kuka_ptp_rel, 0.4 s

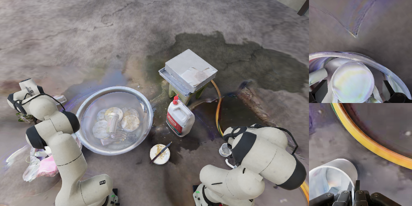R joints -39 -5 -2 -165 4 158 -37, 266 -546 72, 1 4 -100, -14 -99 -4, 5. L joints 20 44 22 -77 -5 92 3, 466 723 147, -43 -14 -89, 59 -79 -16, 88. Camera -110 9 1282, 55 -2 -84, -4 -100 0

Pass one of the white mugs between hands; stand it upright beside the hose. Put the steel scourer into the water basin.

R: PTP_REL {A1 -0.06, A2 0.71, A3 0.17, A4 0.08, A5 0.11, A6 0.65, A7 -0.13}
R: GRIP(0.3)
L: PTP_REL {A1 0.15, A2 0.31, A3 -0.09, A4 0.23, A5 -0.07, A6 -0.28, A7 0.21}
L: GRIP(87.8)
